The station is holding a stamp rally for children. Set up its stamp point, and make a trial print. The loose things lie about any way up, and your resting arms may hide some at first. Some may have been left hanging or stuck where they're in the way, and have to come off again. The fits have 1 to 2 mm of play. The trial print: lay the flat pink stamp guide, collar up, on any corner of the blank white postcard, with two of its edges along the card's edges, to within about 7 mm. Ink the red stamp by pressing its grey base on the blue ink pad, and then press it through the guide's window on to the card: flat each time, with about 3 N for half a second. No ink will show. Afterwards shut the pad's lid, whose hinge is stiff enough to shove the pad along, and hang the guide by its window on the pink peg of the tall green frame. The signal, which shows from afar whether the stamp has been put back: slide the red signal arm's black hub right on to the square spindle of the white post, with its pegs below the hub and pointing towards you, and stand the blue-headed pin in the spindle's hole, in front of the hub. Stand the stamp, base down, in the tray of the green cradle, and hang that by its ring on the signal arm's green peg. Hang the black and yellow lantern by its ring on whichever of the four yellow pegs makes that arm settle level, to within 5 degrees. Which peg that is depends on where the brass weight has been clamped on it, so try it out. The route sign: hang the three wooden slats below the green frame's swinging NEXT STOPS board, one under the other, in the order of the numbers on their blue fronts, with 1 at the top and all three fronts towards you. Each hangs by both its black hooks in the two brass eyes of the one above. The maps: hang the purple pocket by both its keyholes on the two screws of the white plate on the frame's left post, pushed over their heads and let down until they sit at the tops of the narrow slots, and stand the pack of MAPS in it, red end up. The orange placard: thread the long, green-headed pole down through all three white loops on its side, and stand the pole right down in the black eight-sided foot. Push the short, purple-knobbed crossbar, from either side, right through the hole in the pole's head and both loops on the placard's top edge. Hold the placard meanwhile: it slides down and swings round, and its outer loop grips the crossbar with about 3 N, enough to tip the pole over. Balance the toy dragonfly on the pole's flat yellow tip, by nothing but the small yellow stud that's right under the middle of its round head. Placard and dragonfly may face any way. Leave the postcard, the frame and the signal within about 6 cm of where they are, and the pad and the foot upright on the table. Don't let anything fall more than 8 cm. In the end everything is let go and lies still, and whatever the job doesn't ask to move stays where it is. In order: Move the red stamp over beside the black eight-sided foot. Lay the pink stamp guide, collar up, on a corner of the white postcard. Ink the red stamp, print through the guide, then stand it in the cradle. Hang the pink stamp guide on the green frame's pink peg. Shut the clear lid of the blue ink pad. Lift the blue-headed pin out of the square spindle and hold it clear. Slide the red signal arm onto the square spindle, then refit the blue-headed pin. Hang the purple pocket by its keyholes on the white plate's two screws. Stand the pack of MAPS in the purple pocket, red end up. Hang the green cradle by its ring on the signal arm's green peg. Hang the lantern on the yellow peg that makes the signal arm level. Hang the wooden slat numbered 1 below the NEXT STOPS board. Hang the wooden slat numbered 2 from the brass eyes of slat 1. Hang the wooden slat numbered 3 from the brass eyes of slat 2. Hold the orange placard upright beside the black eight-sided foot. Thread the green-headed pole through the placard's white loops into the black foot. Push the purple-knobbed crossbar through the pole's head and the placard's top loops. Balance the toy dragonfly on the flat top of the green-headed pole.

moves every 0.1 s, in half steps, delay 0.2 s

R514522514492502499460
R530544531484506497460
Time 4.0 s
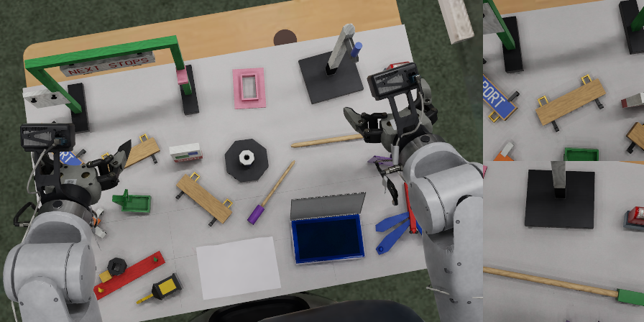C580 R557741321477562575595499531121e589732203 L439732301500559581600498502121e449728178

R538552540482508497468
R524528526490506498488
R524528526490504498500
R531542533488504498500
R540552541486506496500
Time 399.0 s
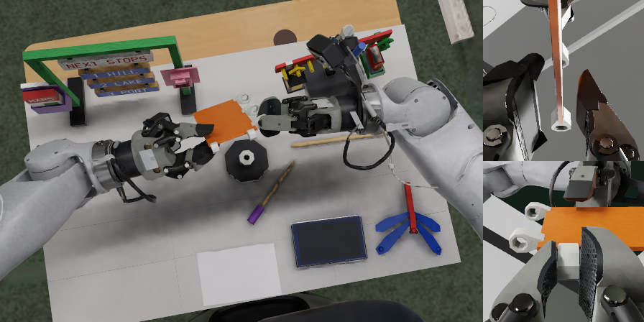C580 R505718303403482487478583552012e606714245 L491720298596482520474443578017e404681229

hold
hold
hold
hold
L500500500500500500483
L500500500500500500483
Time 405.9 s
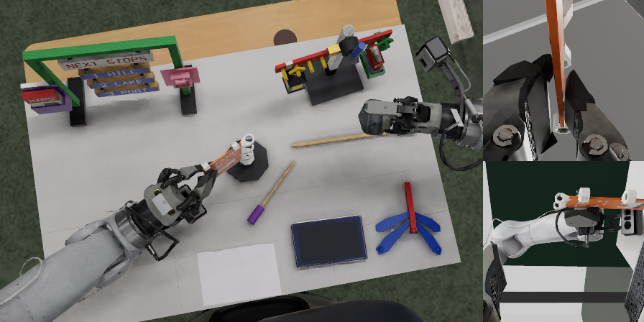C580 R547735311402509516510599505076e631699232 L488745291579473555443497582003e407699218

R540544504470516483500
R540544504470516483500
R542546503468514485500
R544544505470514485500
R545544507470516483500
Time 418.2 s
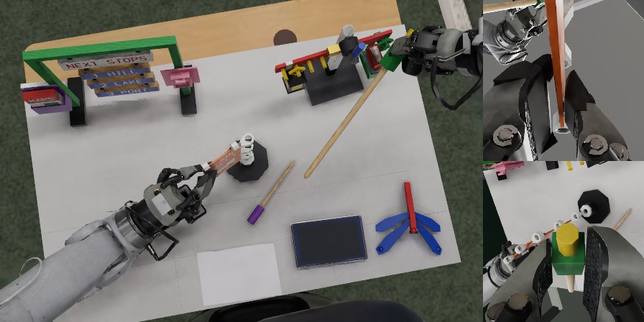C580 R554701325448579532580558488018e627690249 L488745291579473555442497582003e407699218

R472460500523476498490
R462452498529474498490
R462454496529474498490e509474506
R462458496527474498490e514466504
R472462498527476494490
R468464495529474496490
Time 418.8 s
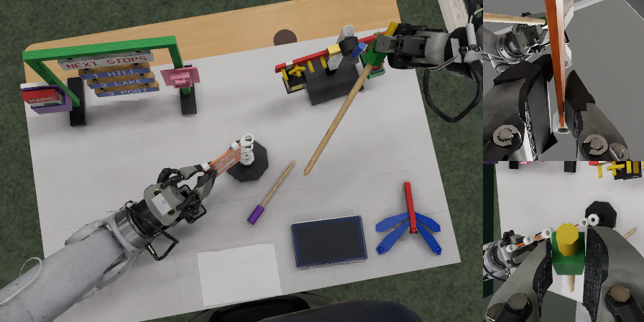C580 R546692324441572536580557517018e626688251 L488745291579473555442497582003e407699218

R464466494529474496490
R462470494527474496490e503482507
R461472492527472498490e505478505
R469476493527474496490
R469478493527476496490
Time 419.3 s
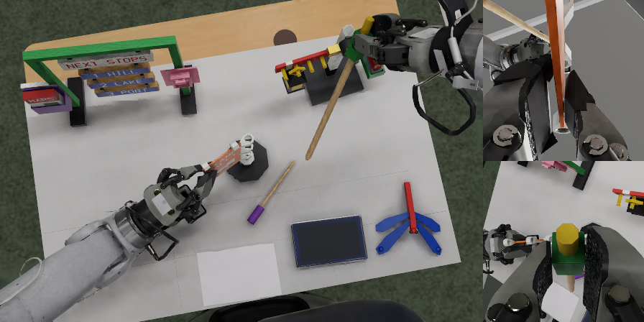C580 R537684323434565538574546549018e626684252 L488745291579473555442497582003e407699218

R465480490527474498490
R463480488527472498490
R465484488527474498490
R463486488527474498490e499494504
R464488486527474498490e499492504
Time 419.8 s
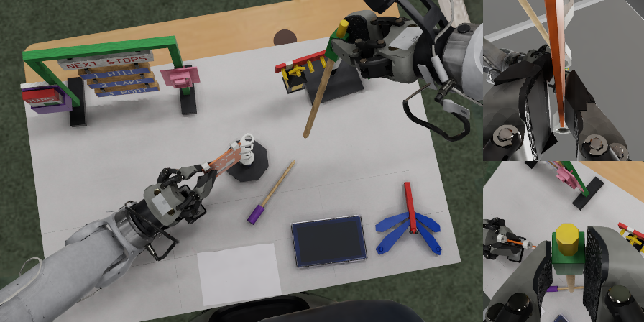C580 R528678320427558536560528575018e625683254 L488745291579473555442497582003e407699218

R468490487527474496490
R470492487527474496490
R468494485527474498490
R455496475516484501490
R445500465506494501490
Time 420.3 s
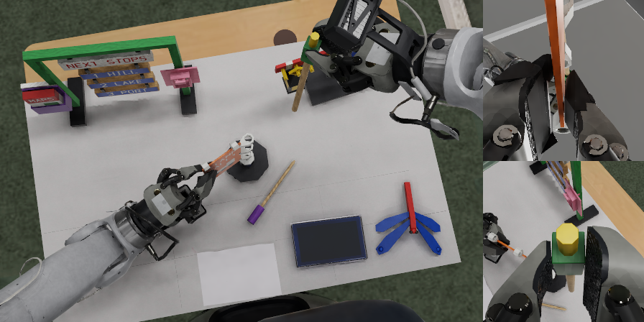C580 R519676317420551531539506592018e624683256 L488745291579473555442497582003e407699218

R441500460502494500490
R465498476
R475502480
R477506478
R474506472
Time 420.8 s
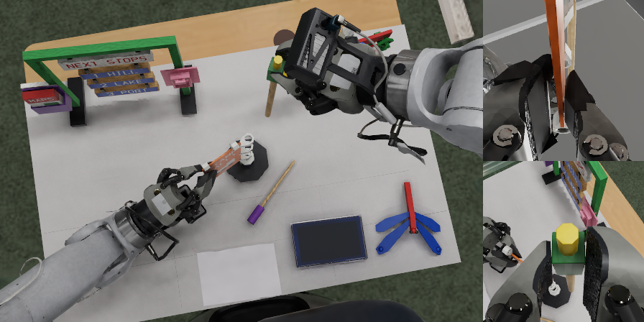C580 R509676310418550528534501594018e620684258 L488745291579473555442497582003e407699218

R479506478
R482504483
R486504486
R488504488
R489504490
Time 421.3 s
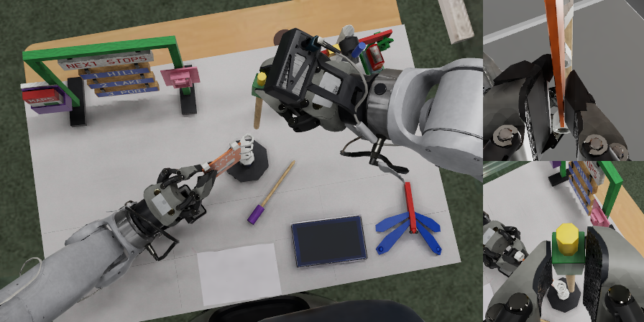C580 R504677306418550529534501594018e618685259 L488745291579473555442497582003e407699218

R489504490
R488502488
R491502491
R497500495
hold
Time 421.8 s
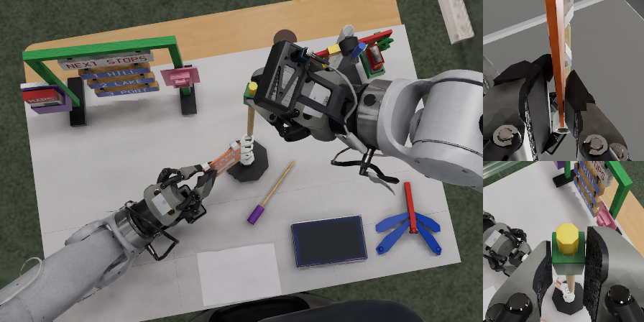C580 R502678303418550529534501594018e617686260 L488745291579473555442497582003e407699218

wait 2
R498504502
R498508502
R500512500
R500512500498500500490
R500512502
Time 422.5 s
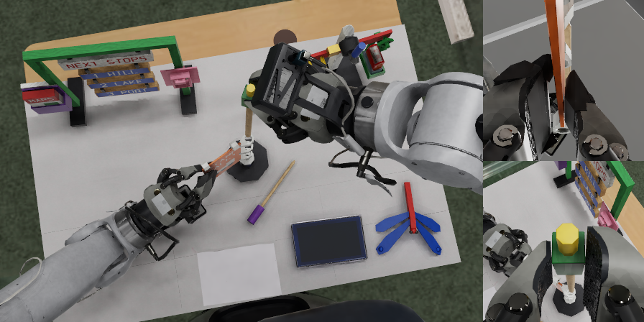C580 R501679302418550529534501594018e617687260 L488745291579473555442497582003e407699218

R499512504
R500508502
hold
hold
hold
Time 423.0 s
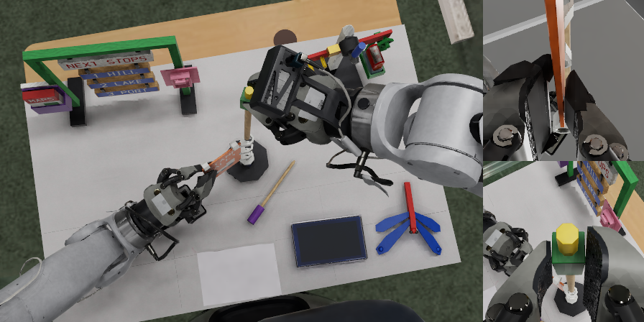C580 R501681302418550528534502594018e617687260 L488745291579473555442497582003e407699218

R504502503498500498490
R503504505
R502508502
R500512500
R502516500
R502516500
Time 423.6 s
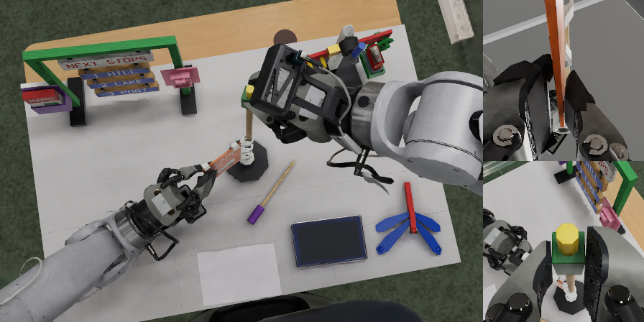C580 R501682303419551528534502594018e617687259 L488745291579473555442497582003e407699218

R502510500
R502504500
hold
hold
R502514500500498500490
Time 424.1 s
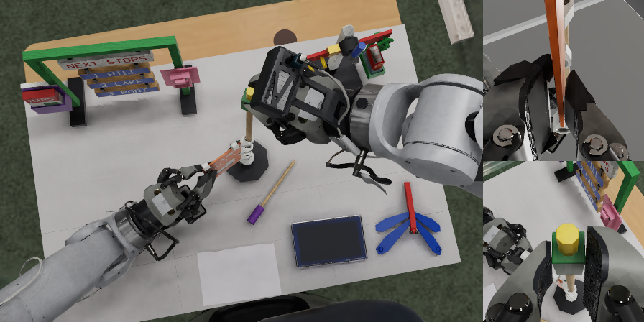C580 R501684303418551528534502594018e618688258 L488745291579473555442497582003e407699218

R502526500
R502536500
R502538500
R500538498
R500538498
R500538498
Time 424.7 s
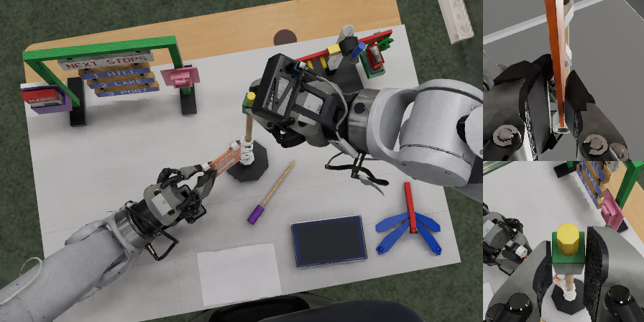C580 R501691303418551527533502594018e619690256 L488745291579473555442497582003e407699218

R500538498
R500538498
R500538498
R500540498
R500540498
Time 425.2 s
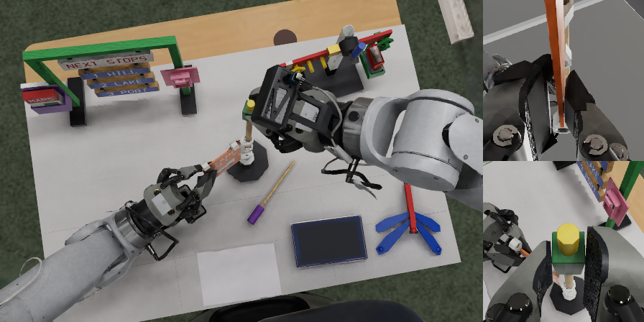C580 R501699303418551527533502594018e621693253 L488745291579473555442497582003e407699218

R500540498
R500538500
R500538500
R500538500
R500538498
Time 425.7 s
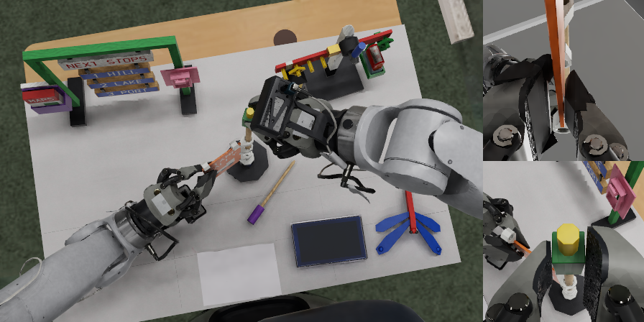C580 R501709303418551527533502595018e622695250 L488745291579473555442497582003e407699218

R500538498
R500524498
R502522500
R500524500
R500526500
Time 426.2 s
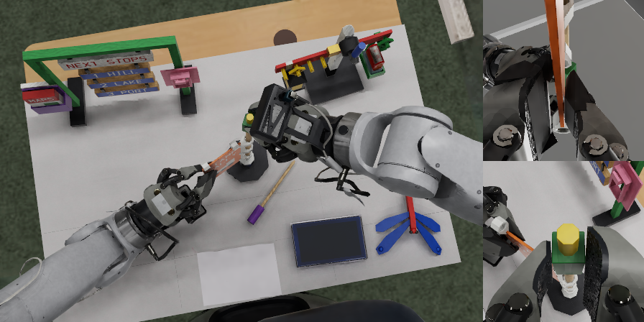C580 R501716303418551527533502594018e622697248 L488745291579473555442497582003e407699218

R500514500
R500512500
R500514500
R500516500
R500516500
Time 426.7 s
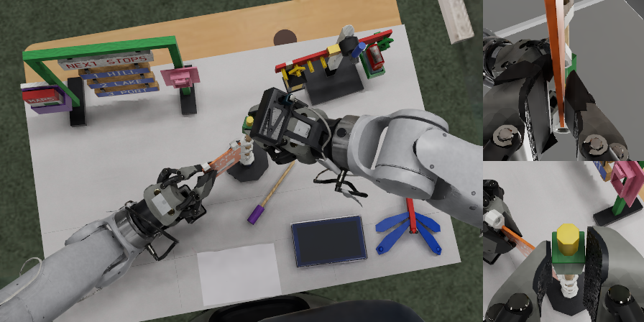C580 R501720303418551527533502595018e622698248 L488745291579473555442497582003e407699218

R500518500
R500512500
R500506500
hold
hold
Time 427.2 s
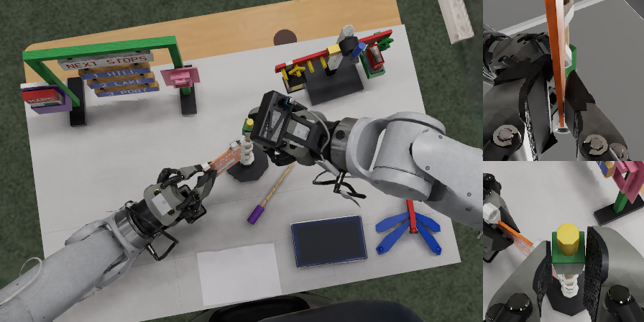C580 R502723303418551527533502595018e622699247 L488745291579473555442497582003e407699218

hold
R500504500
R500506500
R500508500
R500508500
R500510500
R500512500
R500512500
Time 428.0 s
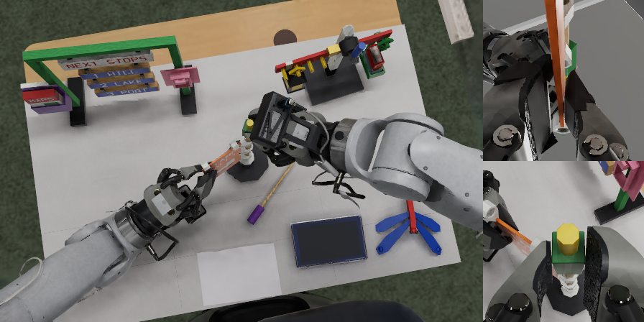C580 R502725303418551527533502594018e622699246 L488745291579473555442497582003e407699218

R500512502
R500516502
R500520500
R500516500500514500490
R502510502500528500490
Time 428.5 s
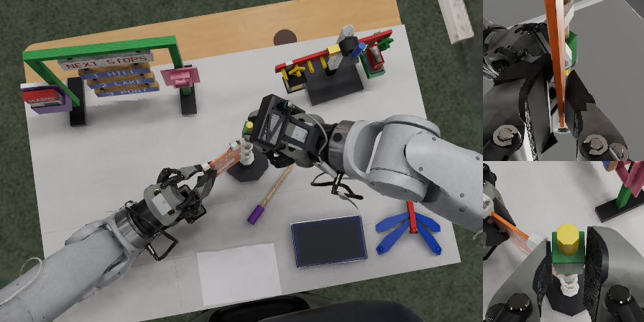C580 R501728303418551527532502595018e622700246 L488745291579473555442497582003e407699218

R500508500500532500490
R500510498500532500490
R500512498500532500490
R500512498500532500490
R500510498498534500490
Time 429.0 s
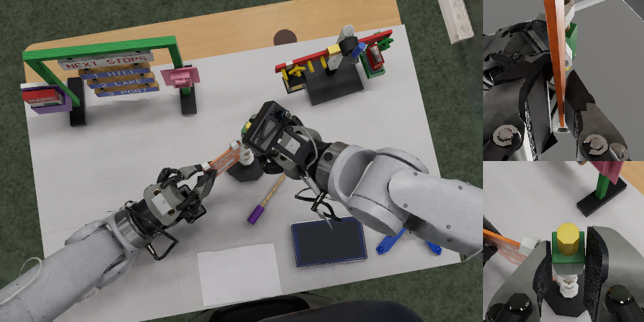C580 R502731303427550547555502583018e620704243 L488745291579473555442497582003e407699218

R500510498498534500490
R500512498498532500490
R500512498498532502490
R500512498498518500490
R501512496
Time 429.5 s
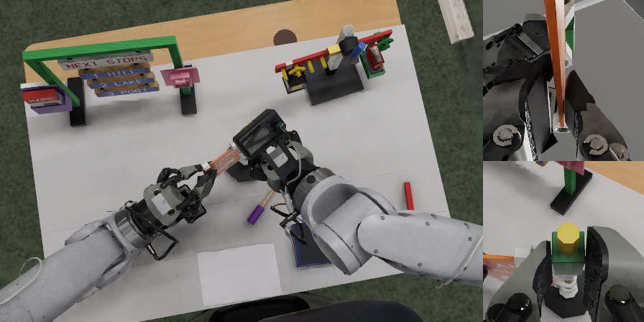C580 R502732304445550567578502563018e614711243 L488745291579473555442497582003e407699218

R502510498e497508491
R502510498e497508491
R502508498
R502508498
R502506498
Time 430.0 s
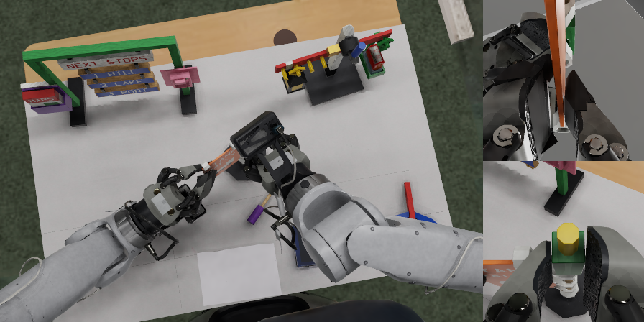C580 R502733304448550569581502559018e611713242 L488745291579473555442497582003e407699218

R502506498
R502506498
R500506498
R500506498
R502506498
R502506498
R502506498
R502506498
R500504500500500500518
R500502500500500500518
R505496495500500500515
R508480489e505510481
R519468473504500503531e517508470
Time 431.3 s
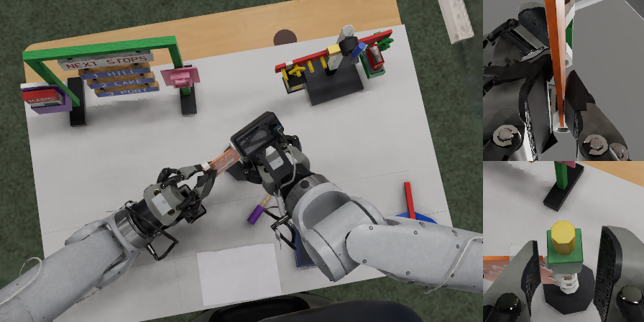C580 R503735303449551569581502559034e611713242 L488745291579473555442497582003e407699218

R527462460501500504531
R518472475502500502519
R507482495
R502488502
R500488502
